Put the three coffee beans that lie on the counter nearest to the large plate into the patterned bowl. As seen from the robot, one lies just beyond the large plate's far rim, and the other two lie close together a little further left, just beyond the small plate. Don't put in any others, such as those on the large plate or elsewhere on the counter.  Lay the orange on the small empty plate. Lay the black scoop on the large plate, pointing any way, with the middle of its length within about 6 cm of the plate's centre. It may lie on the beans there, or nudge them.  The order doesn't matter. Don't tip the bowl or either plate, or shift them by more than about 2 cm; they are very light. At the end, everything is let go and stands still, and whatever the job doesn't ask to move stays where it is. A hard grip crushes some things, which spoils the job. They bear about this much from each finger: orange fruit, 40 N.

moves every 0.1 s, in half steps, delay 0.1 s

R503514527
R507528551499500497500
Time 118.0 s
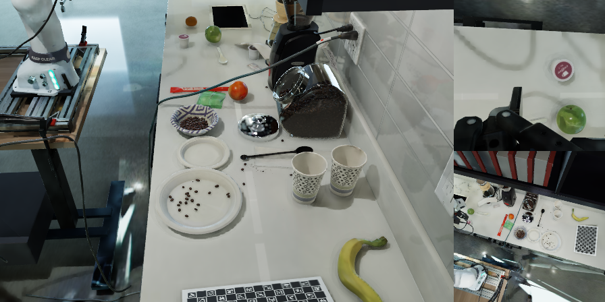C540 R447625637483597516487482597088e348535588

R510530556
R509538571497502497500
R512542579495504496500
R514544586495504496500
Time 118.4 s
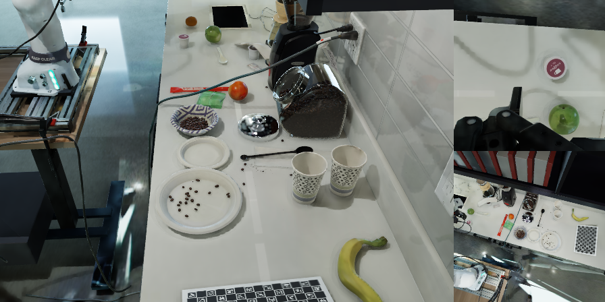C540 R448629645484598515486483598088e351535590

R513534566494504498500
R517534565494504498500
R523534568493504495500
R525538579492504493500
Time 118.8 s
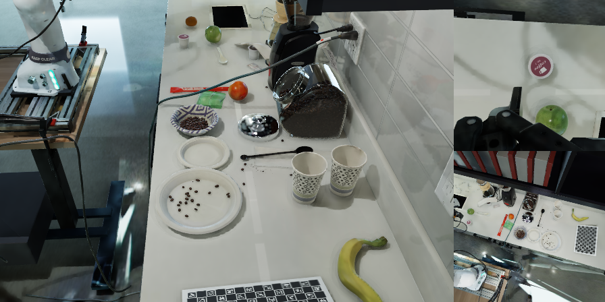C540 R448636655486598513487485598088e356536592

R521530567493502495500
R519532571493502495500
R523534574493504495500
R526538581492504493500
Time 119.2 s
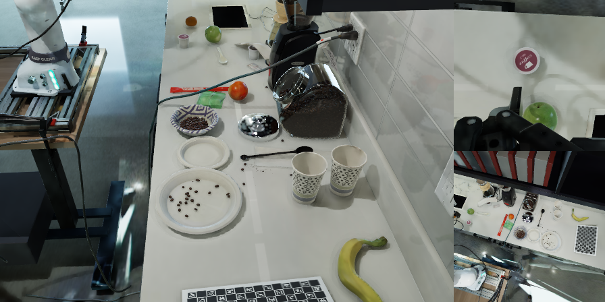C540 R450641665489599510487488599088e362537596

R523532568493504495500
R521534571493504495500
R524538575493504495500
R526542583494504494500
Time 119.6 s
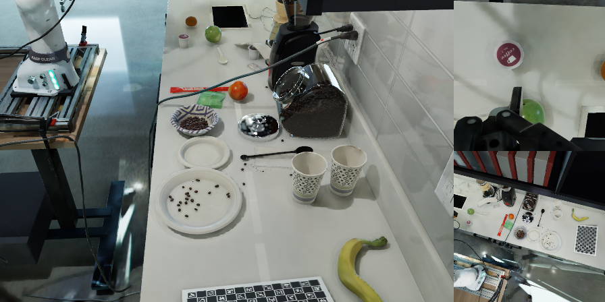C540 R451646674492599508488491599088e368539599

R519534571495502496500
R519540572495502496500
R523544574493504495500
R524550581494504494500
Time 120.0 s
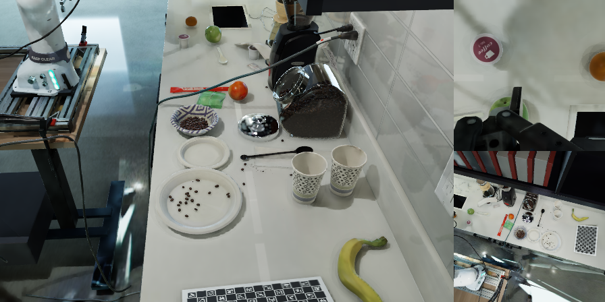C540 R453653685495600505489495599088e376542605

R521542567495504496500
R521550567495504496500
R523554566495504496500
R523562572495504496500
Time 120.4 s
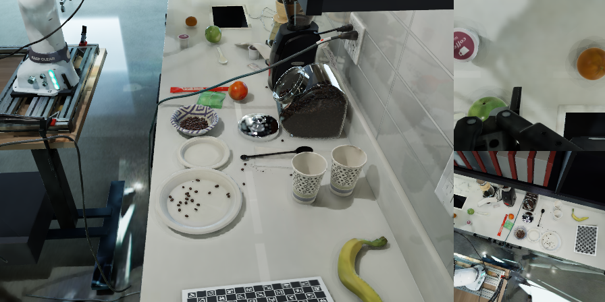C540 R455660694497600502490498599088e382547610

R520552558
R520560556
R524562551497502497500
R525562549
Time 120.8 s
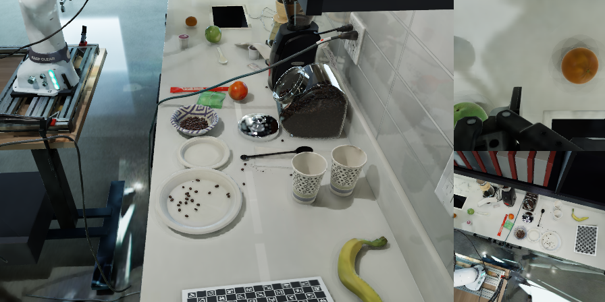C540 R455667701498600501491499600088e388552615

R522560546
R518542534
R518534528
R517528523
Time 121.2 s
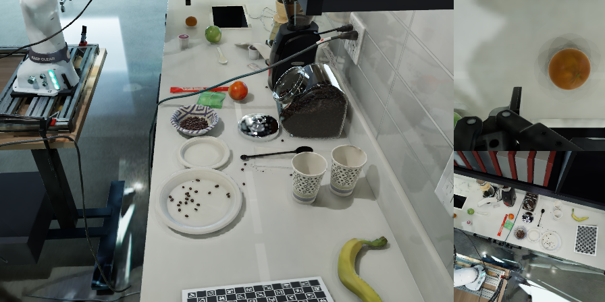C540 R456676708498600501491499600088e393558621

R518526521
R515526518
R514524515
R514524515
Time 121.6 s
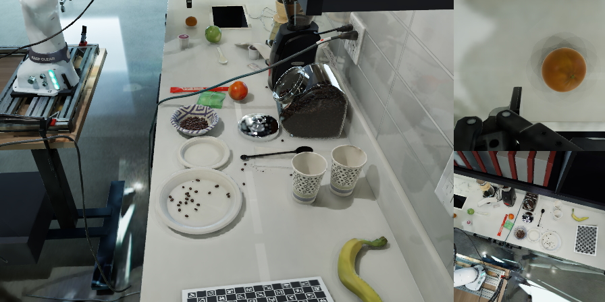C540 R457680710498600501491499600088e395561623

R514522514
R514522515
R512518513
R511514510
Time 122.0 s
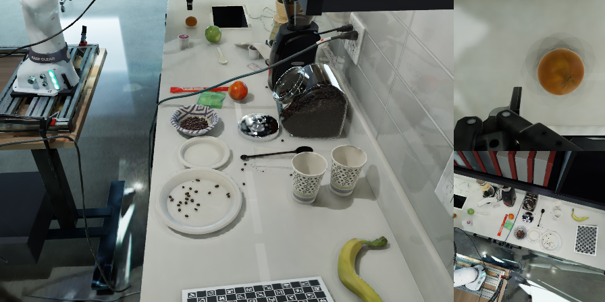C540 R457683711498600501491499600088e396563624

R513508507
R511504504
R511502504
R511502504
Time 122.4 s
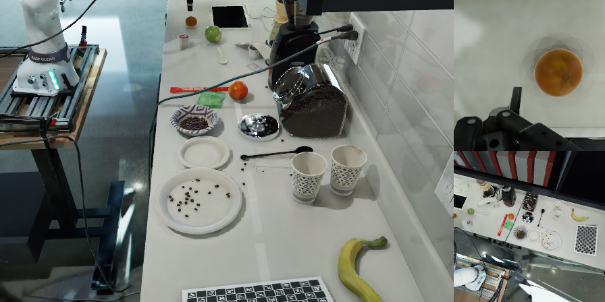C540 R458684712498600501491499600088e396564625

R508504503
R504504501
hold
hold
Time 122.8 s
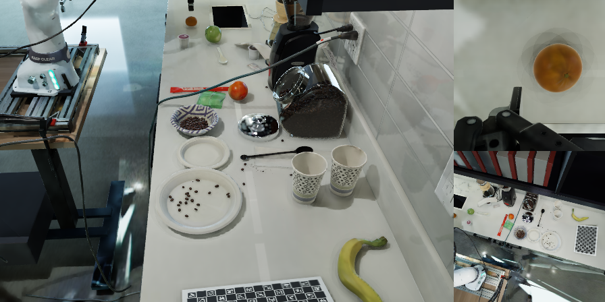C540 R459684713499600500491500600088e396565626

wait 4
R498522495
R498546493
R498572493
R500588494
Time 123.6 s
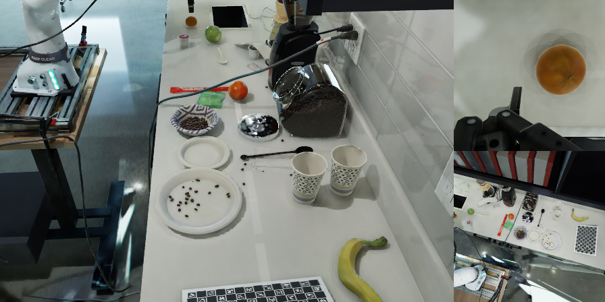C540 R459687712499600499491501600088e397566626

R499584497
R498572499
R499544502503500499460
R501520504503500497460
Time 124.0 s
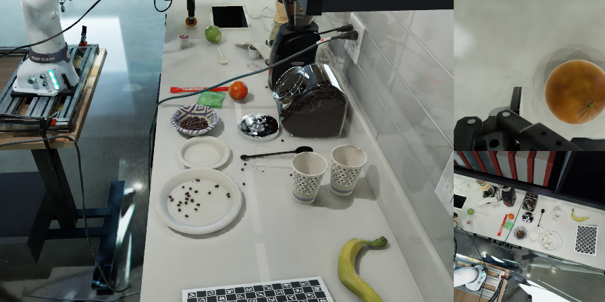C540 R459699710498600498491501600087e400571629

R502502505503500497460
R504496506503500497460
R502496505501500496460
R501496503501500498460
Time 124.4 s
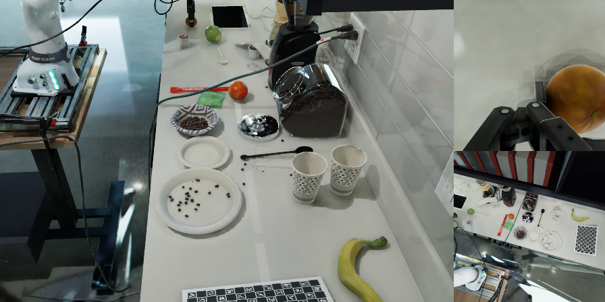C540 R459701711498600499491501600054e400572629

R499498502501500498460
R499498502503500499460
R500498500503500499460
hold
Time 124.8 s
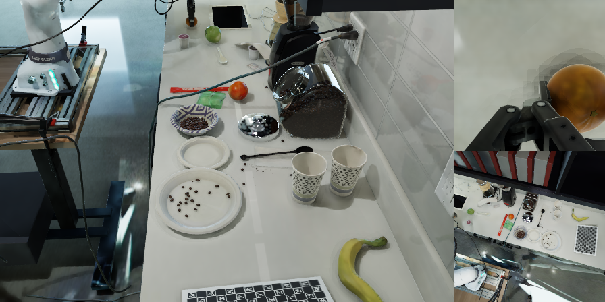C540 R459701712500600499491501600048e400572629

R496500494
R496500494
R495500496
R495480496
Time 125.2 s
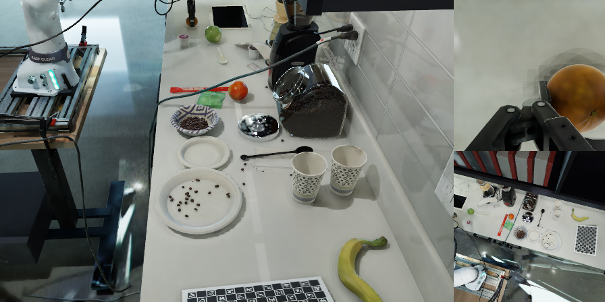C540 R459701712500600500491500600048e400572629

R495462496
R497432497
R495408496
R492392493
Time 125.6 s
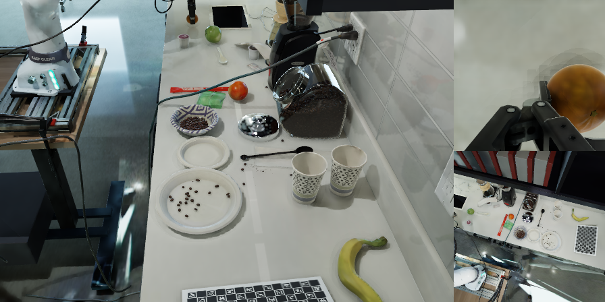C540 R460697712502600501491500600048e399570628

R486384491496500505490
R482416491497500508490
R480450491497500508490
R479480493499500510490
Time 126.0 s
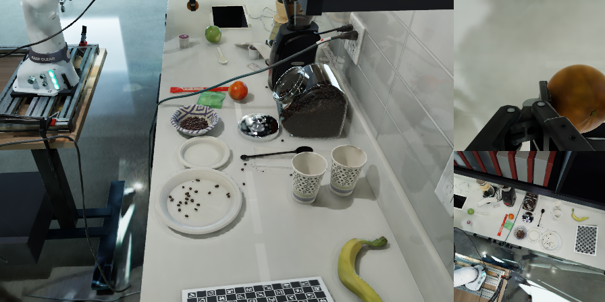C540 R461682712503600500492500600048e395564626

R481498493499498510490
R483500494499498508490
R486498497499498508490
R490496499500498506490
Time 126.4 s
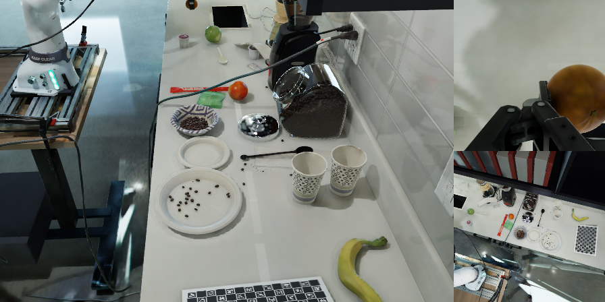C540 R460681711502600499492501600048e394563625

R496494501
R500494500
R502494501
R503496503
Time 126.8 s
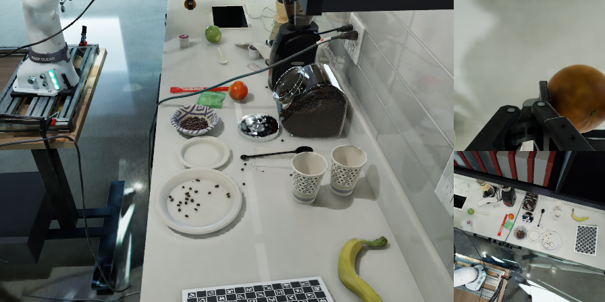C540 R458681711500600499492501600048e394562625

R503498503
R503498503
hold
hold
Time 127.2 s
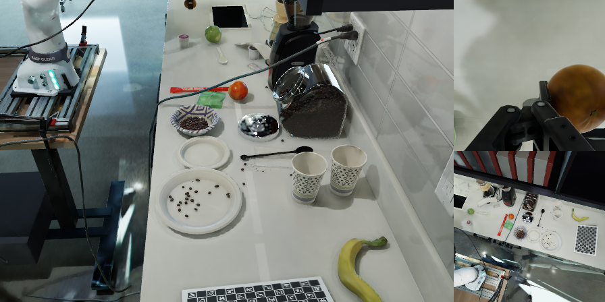C540 R459680711500600499491501600048e394562624

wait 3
R504498472
R506494443500502500490
R507490428
R504486410
R501480401501504498490
R499480396
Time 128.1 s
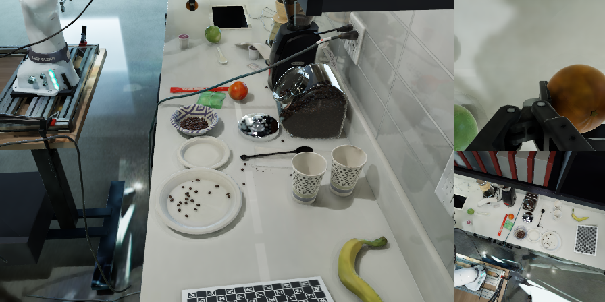C540 R461679702498600498492502600048e394560621

R497484420503504497490
R497484418504504495490
R498484416504504495490
R500484404504504495490
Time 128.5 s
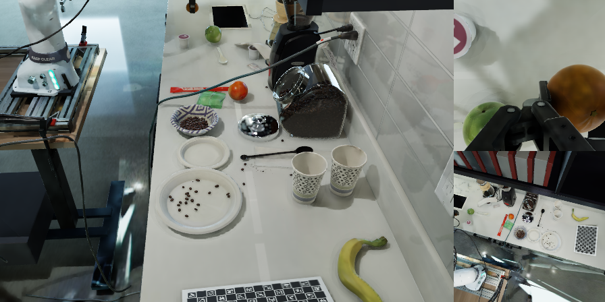C540 R462677690497600498494502600048e392554615

R500486422504504495490
R502486418505504493490
R500484415505504493490
R502484405503506492490
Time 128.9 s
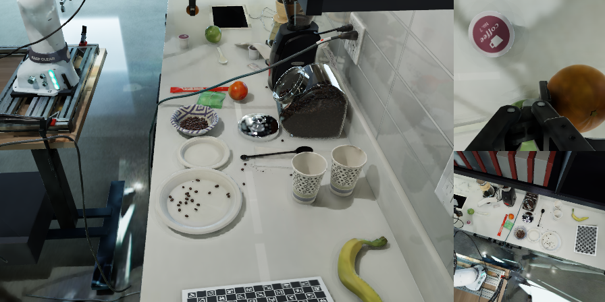C540 R463675679497600498496502600048e388550610

R500486422502504494490
R501484420502504494490
R502484418504504495490
R504484406505506493490
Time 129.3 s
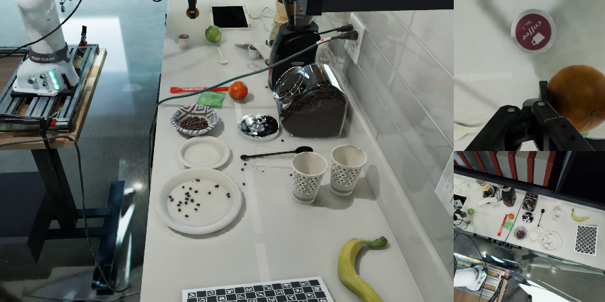C540 R464673667496600498498502600048e385547605

R503486425505506493490
R503488420503506492490
R502488418503506492490
R503488408503506492490
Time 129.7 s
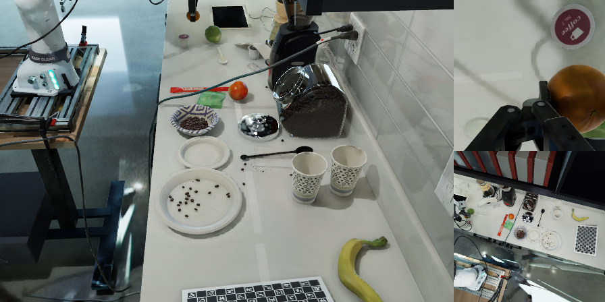C540 R465672656496600498501502600048e382544601

R503490425503504492490
R503490420503504492490
R504492418503506492490
R505492408503506492490
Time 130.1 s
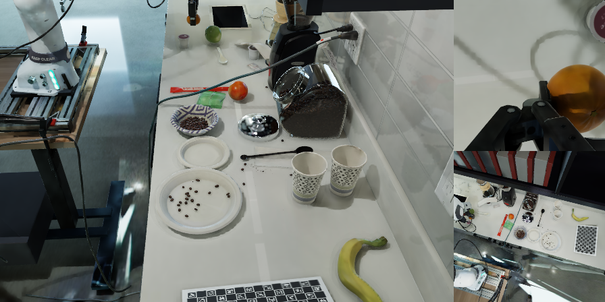C540 R466670644496600498504502600048e379542598

R503494425503506492490
R504494423503506492490
R504496418503506492490
R505496408503506492490
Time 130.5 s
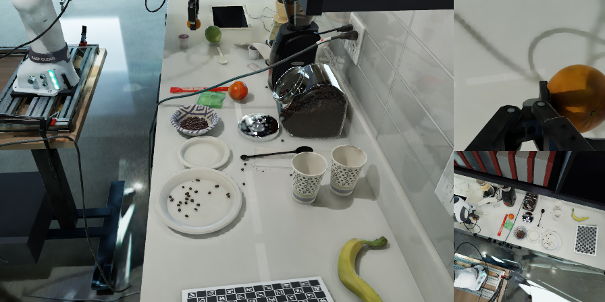C540 R467670632496600498507502600048e376541595

R505496425503506492490
R506496424503506492490
R505498421503506492490
R506498411503506492490
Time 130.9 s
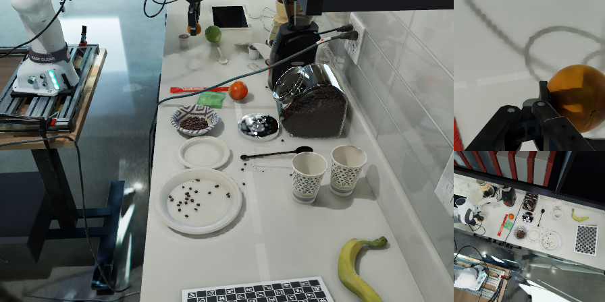C540 R468670621496600499509502600048e375540592

R505498427503506492490
R506498424501506492490
R507498422501506492490
R507498409501506492490
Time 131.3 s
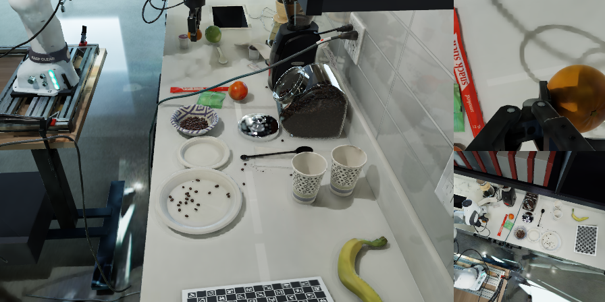C540 R469670609496600499512501599048e374539590

R507498428501506492490
R506498424501506492490
R507498422501506492490
R508500412501506492490
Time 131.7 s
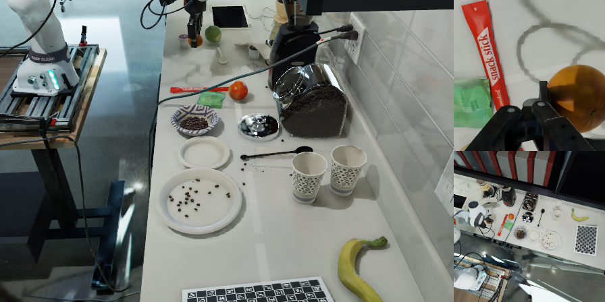C540 R470670599496600499515502599048e374539588

R507498428501504492490
R506500424501506492490
R507500422500506494490
R511500410500506494490
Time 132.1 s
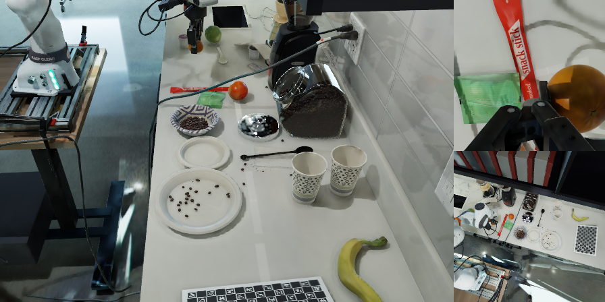C540 R471670586496600499518501598048e374539586

R510502429500504494490
R514502424500504494490
R517502421500506494490
R522502408500506494490
